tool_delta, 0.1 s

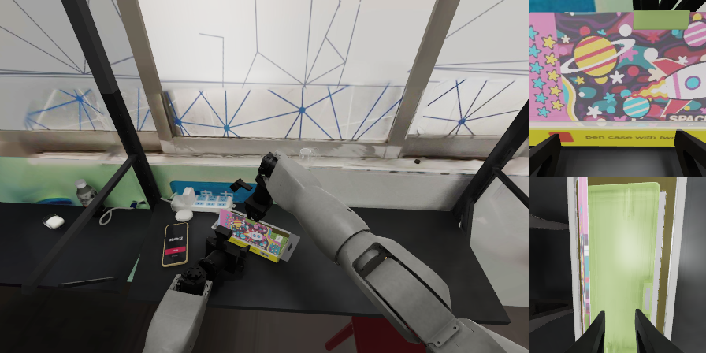R -42 652 559, -31 94 -9, 43 23 87, 23. L -99 708 506, 42 36 84, 89 0 -45, 88. Base. Camera 747, 0 64 76, 100 1 0

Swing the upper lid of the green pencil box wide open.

R500500500500500500501 L500500500500500500499 B500500500
